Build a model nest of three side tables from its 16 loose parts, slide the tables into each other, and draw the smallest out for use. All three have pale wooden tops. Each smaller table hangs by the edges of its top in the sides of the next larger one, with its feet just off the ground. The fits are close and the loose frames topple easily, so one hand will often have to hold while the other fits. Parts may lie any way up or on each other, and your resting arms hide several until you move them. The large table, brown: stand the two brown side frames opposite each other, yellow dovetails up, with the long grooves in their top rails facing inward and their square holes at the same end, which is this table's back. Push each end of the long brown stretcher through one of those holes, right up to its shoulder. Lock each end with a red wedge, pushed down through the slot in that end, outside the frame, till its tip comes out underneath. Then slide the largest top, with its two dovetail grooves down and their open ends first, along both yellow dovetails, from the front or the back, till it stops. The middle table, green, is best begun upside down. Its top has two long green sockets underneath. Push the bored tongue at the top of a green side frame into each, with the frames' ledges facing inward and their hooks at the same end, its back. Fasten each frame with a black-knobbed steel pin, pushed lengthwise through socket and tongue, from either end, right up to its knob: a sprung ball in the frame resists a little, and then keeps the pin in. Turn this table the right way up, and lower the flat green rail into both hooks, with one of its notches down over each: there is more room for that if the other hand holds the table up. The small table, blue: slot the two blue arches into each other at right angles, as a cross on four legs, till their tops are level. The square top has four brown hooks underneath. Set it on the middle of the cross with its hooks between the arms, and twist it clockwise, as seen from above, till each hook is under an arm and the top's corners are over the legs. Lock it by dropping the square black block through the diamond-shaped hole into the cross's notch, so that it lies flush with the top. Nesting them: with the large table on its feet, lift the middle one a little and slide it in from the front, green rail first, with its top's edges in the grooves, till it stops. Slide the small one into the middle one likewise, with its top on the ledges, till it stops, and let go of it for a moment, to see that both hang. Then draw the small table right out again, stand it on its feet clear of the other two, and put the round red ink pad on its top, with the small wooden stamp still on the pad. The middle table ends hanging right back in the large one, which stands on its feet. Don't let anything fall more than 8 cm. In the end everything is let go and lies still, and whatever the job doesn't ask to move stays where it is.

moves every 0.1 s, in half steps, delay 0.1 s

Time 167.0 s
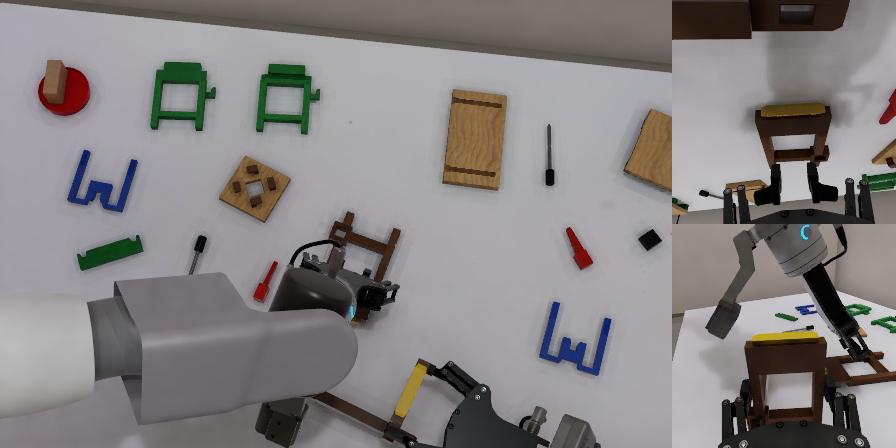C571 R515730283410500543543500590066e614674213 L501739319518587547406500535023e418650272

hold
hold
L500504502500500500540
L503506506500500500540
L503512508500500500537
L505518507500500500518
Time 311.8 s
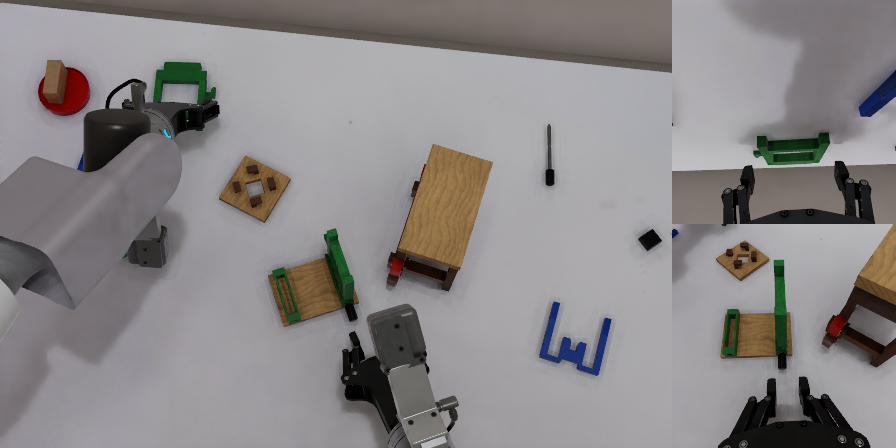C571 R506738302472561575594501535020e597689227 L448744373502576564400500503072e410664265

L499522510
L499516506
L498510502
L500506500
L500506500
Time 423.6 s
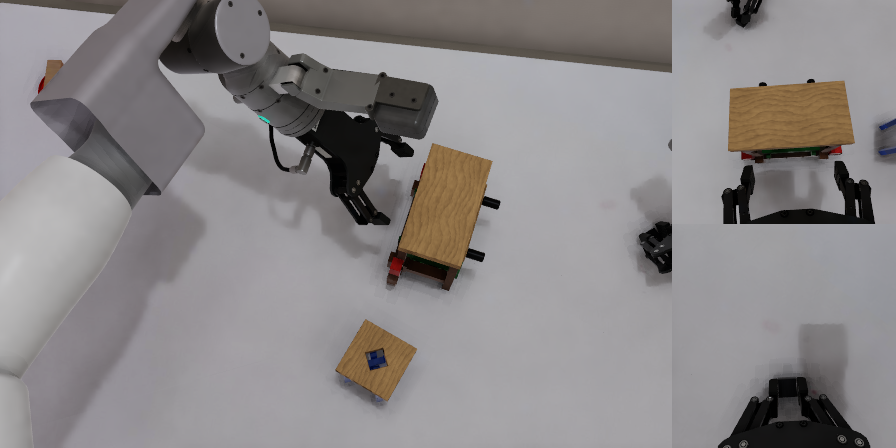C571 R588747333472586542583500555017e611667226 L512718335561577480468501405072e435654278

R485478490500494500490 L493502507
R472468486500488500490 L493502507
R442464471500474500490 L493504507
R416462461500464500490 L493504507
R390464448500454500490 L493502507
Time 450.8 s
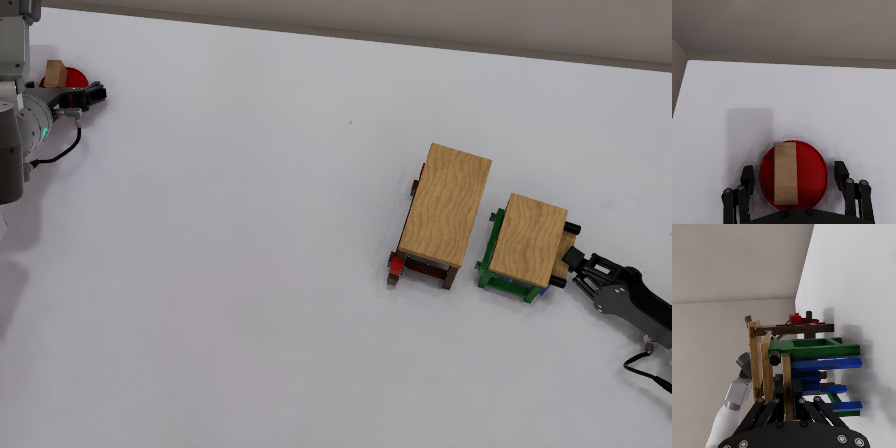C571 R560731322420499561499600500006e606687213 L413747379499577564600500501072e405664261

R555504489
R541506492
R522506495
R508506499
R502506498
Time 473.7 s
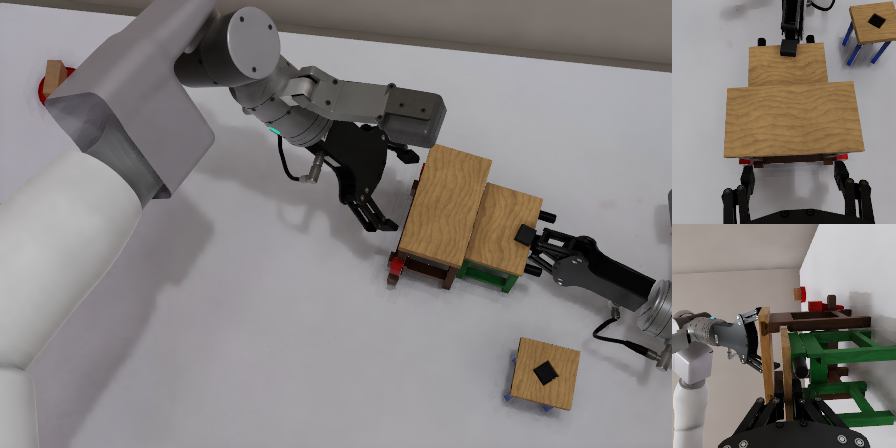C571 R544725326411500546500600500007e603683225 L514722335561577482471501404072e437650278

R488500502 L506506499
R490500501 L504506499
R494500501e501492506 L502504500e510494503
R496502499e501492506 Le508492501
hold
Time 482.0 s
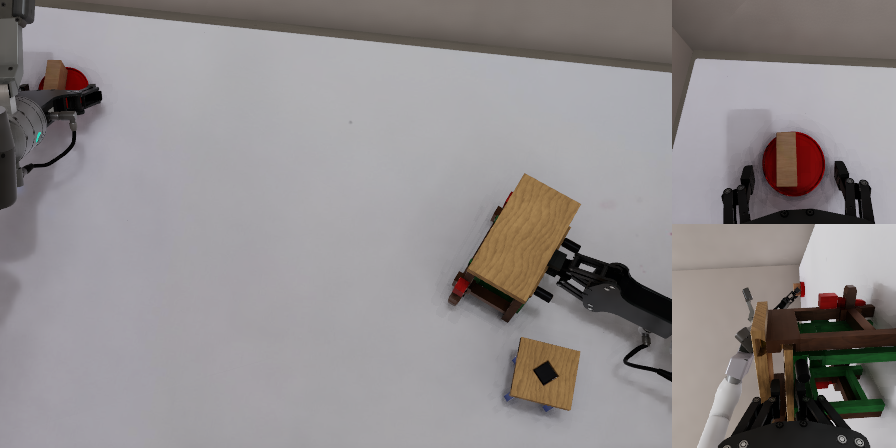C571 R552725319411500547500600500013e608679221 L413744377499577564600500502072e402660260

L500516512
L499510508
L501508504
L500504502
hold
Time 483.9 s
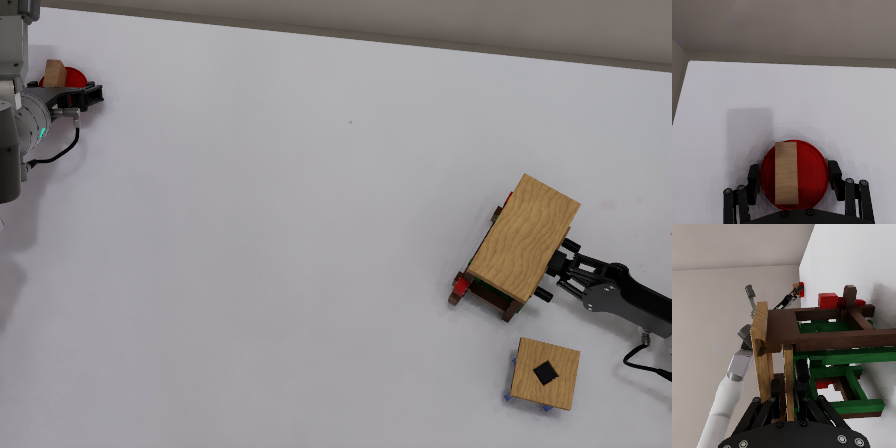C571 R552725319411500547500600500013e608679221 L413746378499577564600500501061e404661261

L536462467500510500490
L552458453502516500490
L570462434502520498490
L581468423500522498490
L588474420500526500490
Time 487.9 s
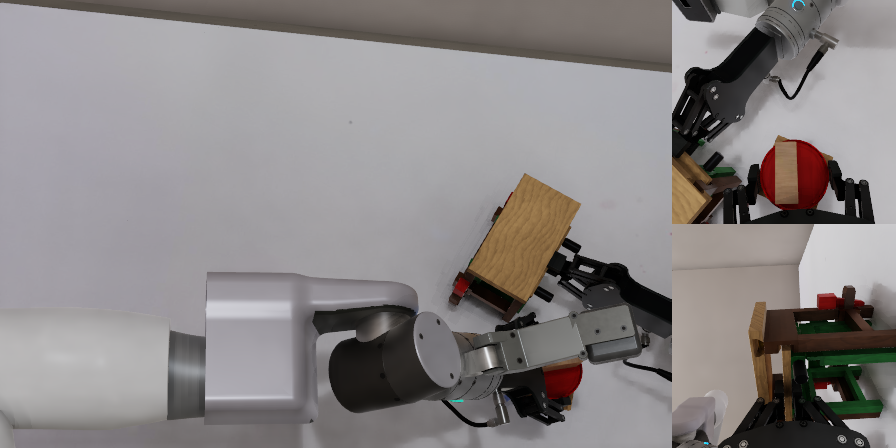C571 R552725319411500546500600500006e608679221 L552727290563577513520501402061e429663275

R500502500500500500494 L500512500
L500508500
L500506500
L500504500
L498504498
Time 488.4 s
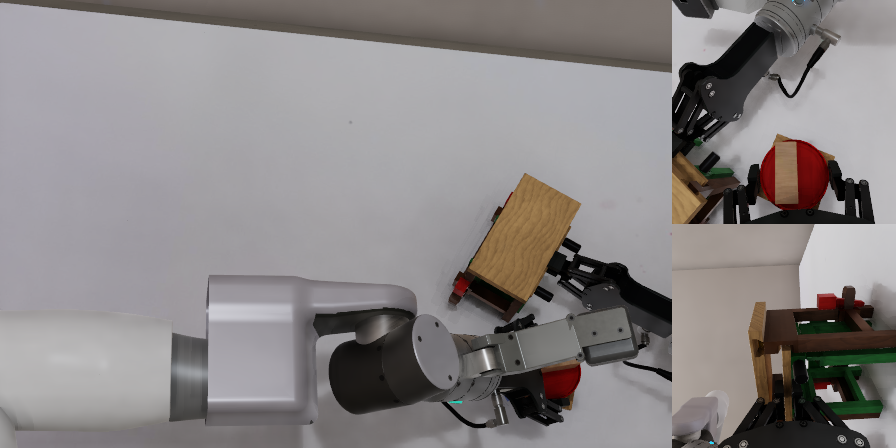C571 R552725319411499546499600500006e608679221 L552729290563576513520501402061e429663275

L498504498
L498504498
L498504498
L498504498
L498504498
L498504498
L498504500
L498504500
L498504498
L498504498
L498504498
L498504500
L498504500
L498504498
L498504498498500500514
L498504498498500500511
L498504500498500500509
L501498504
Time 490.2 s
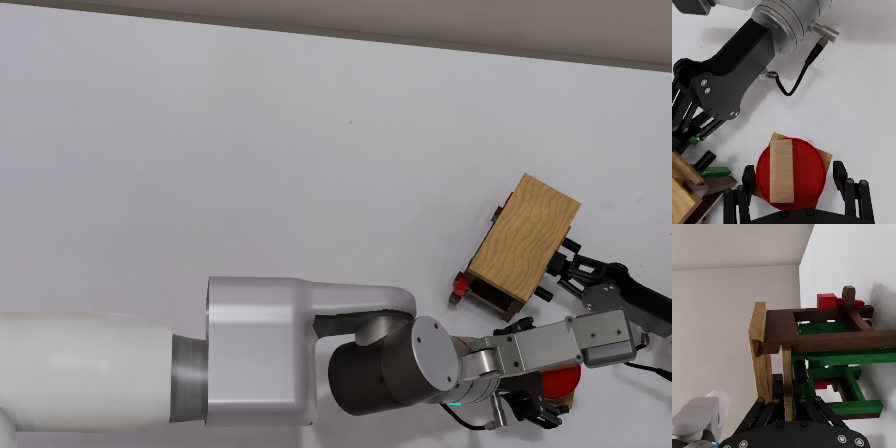C571 R552725319411499546499600500007e608679221 L552729290563577513519500402070e429664274

L501496504
L500496502
L500496502
L500496502
L500496502
L494486503
L488476502
R498500500 L482454500
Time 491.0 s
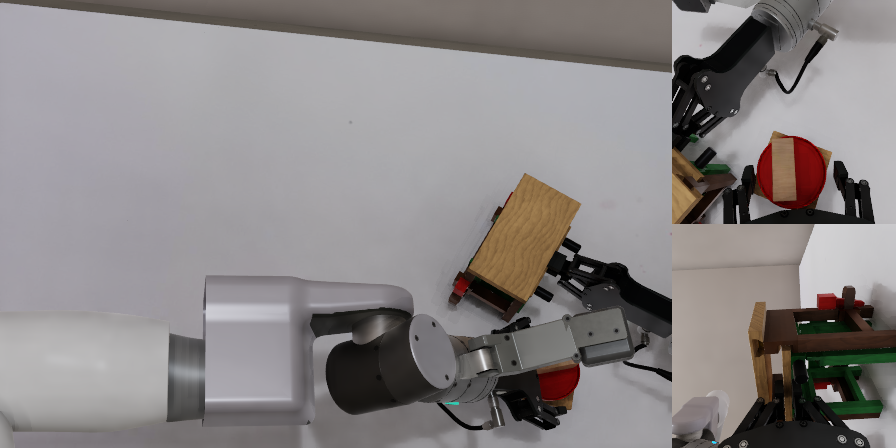C571 R552725319411499546499600500007e608679221 L551729290563577512520500402071e428663274

R496500503 L479436497
R489500508 L480420501
R482500515 L480412501
R476500519 L486422502
R475500524 L490438503
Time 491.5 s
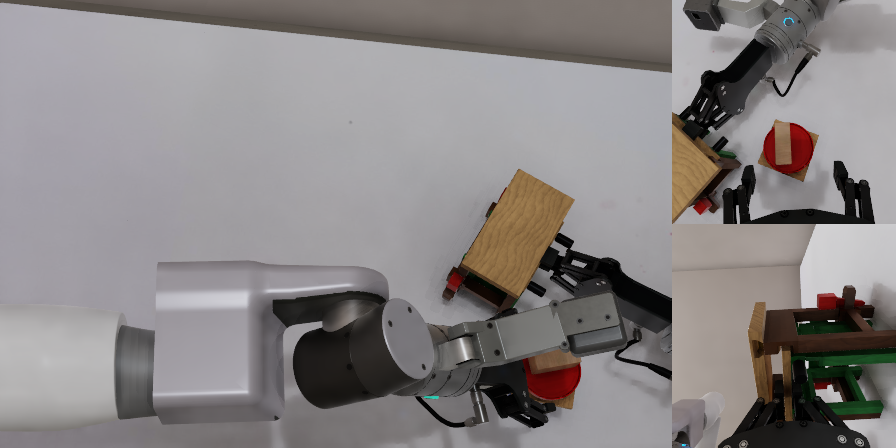C571 R549725321411499547499600500006e607680223 L545713288562577512520499402071e422657273

R475500524 L496466503
R475500524 L501484504
R477500521 L502494500
R476500519 L502494502
R486500514 L502494502e502482502
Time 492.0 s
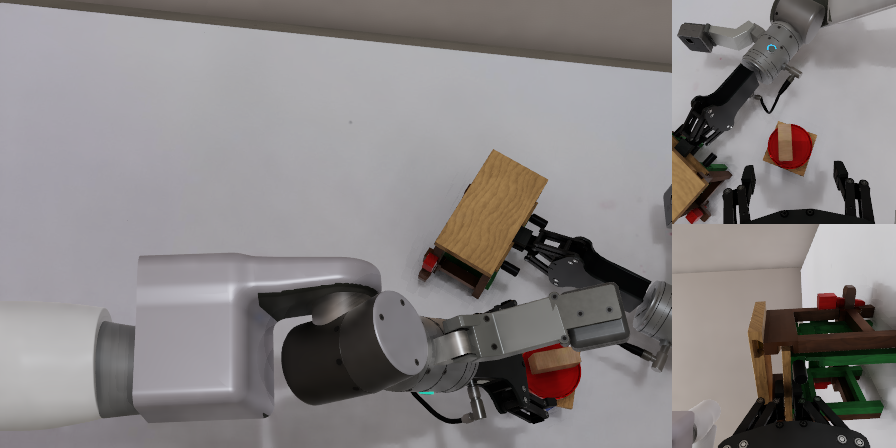C571 R543725326411499546499600500006e603681227 L543708288563577512520500402071e420654273

R491500509 L502494502e502478502
R497500504 L501496504
L502496502
L502496502
L502496502
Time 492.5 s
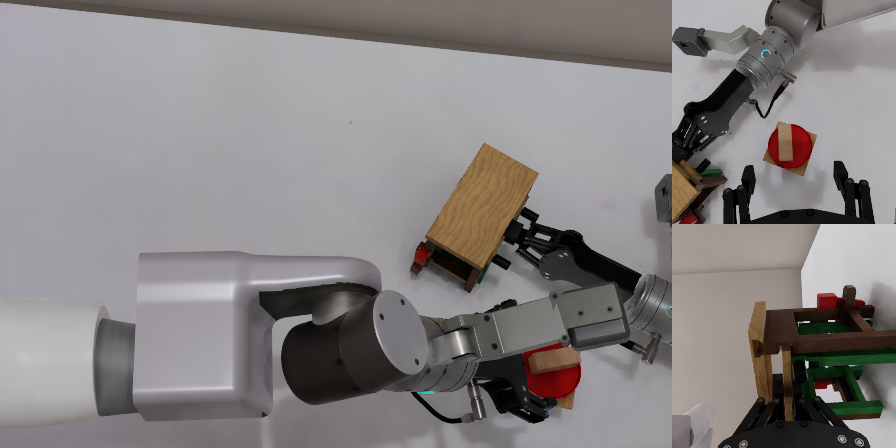C571 R541725328411499546499600500006e602682228 L543708288563577512520500402071e420651273

L502496502
L502496502
L502496502
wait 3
R500500502500500500514
R500500502500500500505
hold
R500494502
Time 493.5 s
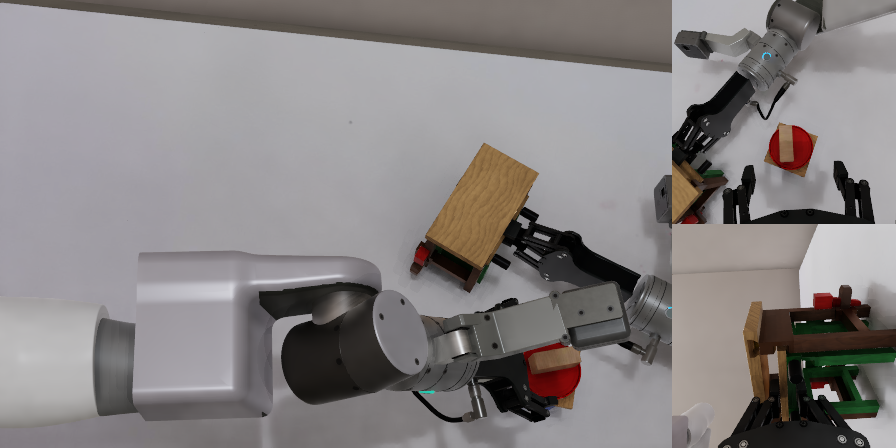C571 R541726327411500546500600500013e602682228 L544707289563577513520500402071e420651273

R500496502
R500496502
R500496502
R500496502
R500496502
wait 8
R504498497
R507498495
R513498492
R517498490
R515500490
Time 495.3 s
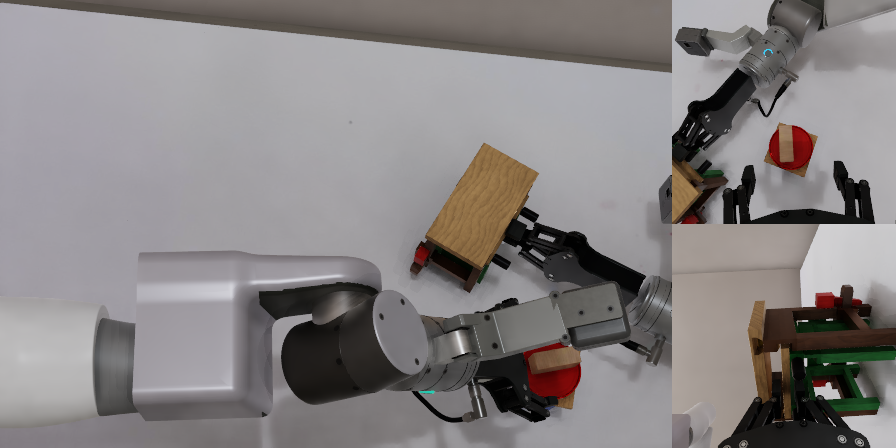C571 R543725327411499546499600500011e603681228 L544707289563577513520500402071e420651273

R511502490
R505502493
R501502496
hold
hold
R499502496
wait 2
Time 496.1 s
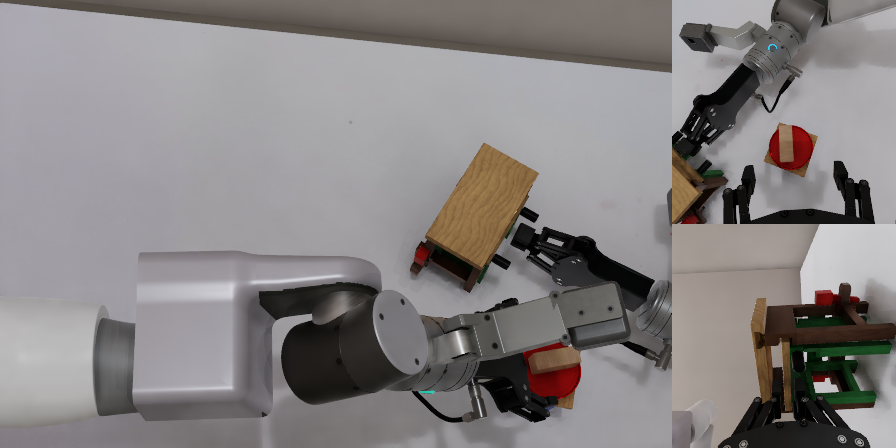C571 R544725326411499546499600500011e604681227 L544707289563577513520500402071e420651273

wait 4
R507500495
R515500492
R528498486
R536496483
R546492484
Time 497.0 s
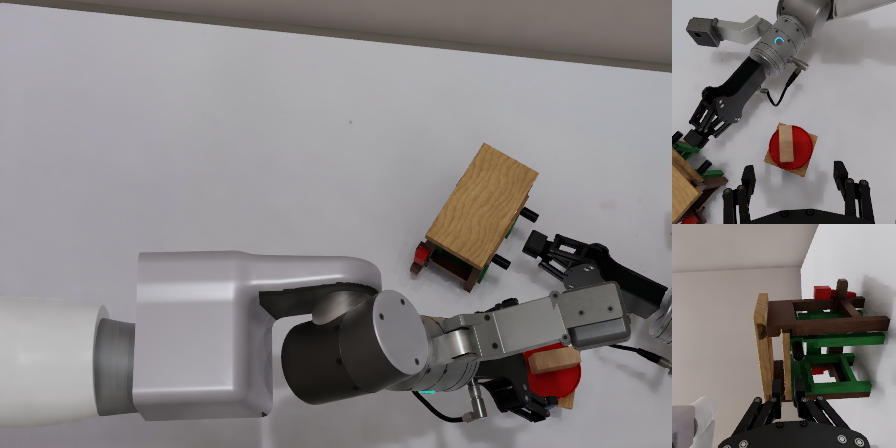C571 R547725324411499546499600500011e605680225 L544707289563577513520500402071e420651273

R550488485
R547488490
R536490495
R516494500
R506496503
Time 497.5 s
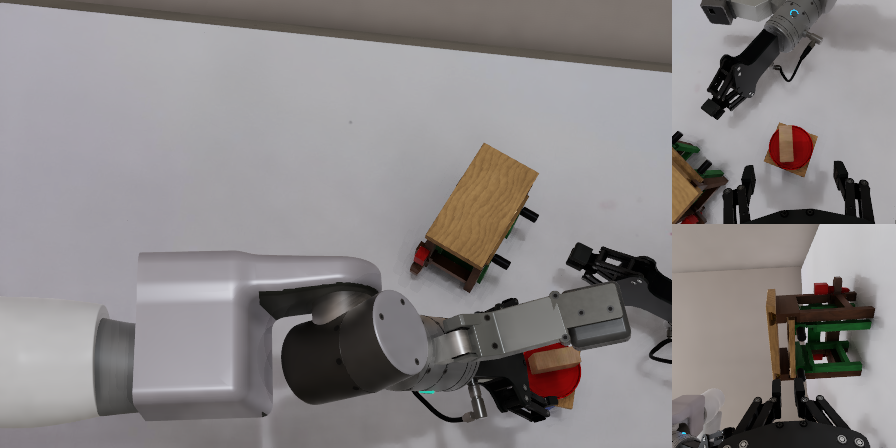C571 R558723320411499546499600500011e608678222 L544707289563577513520500402071e420651273

hold
hold
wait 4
R500500500500500500540
R500500500500500500540
R500500500500500500540
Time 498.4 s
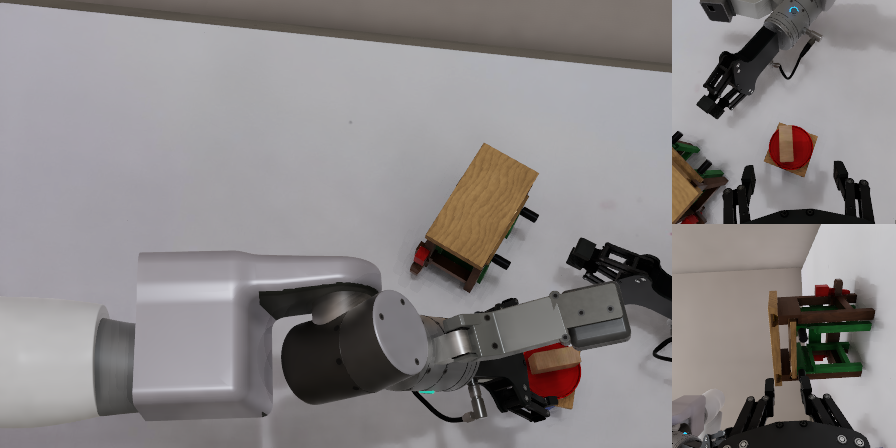C571 R559722320411499546499600500033e608677222 L544707289563577513520500402071e420651273

R500500500500500500529
R500500500500500500517
R500500500500500500506
hold
hold
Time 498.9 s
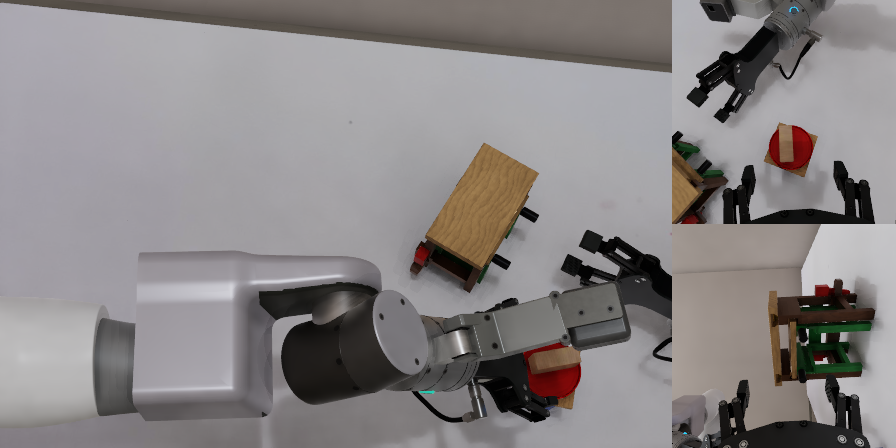C571 R559722320411499546499600500071e608677222 L544707289563577513520500402071e420651273

hold
hold
hold
hold
hold
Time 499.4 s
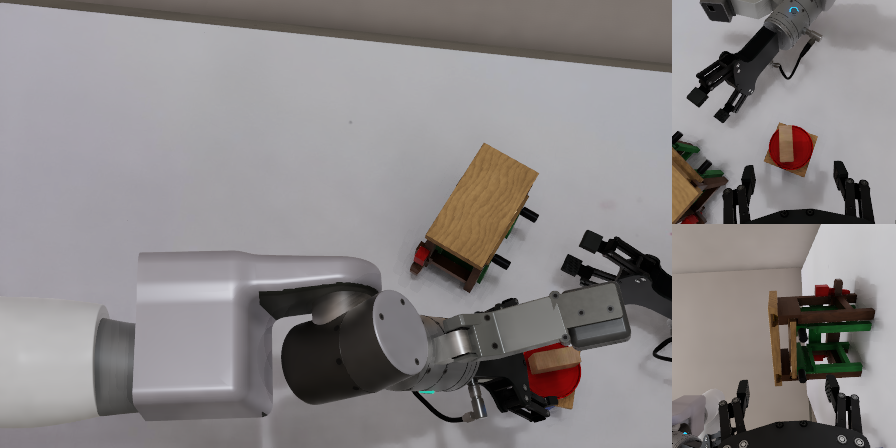C571 R559722320411499546499600500071e608677222 L544707289563577513520500402071e420651273

hold
hold
hold
hold
hold
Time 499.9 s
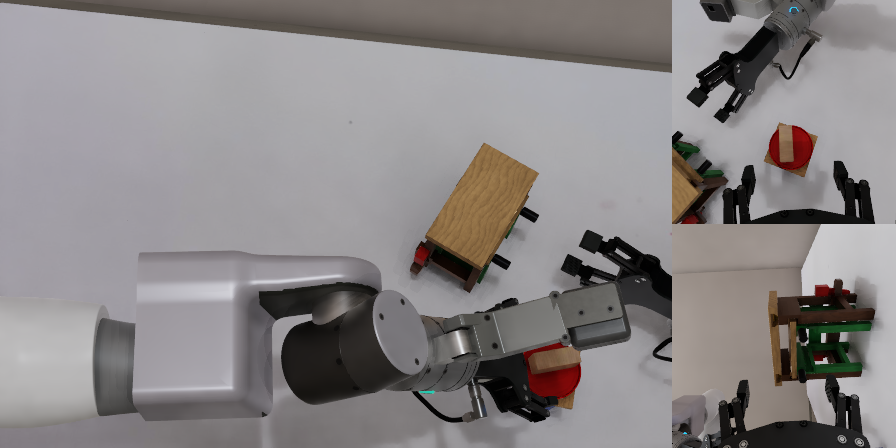C571 R559722320411499546499600500071e608677222 L544707289563577513520500402071e420651273

done
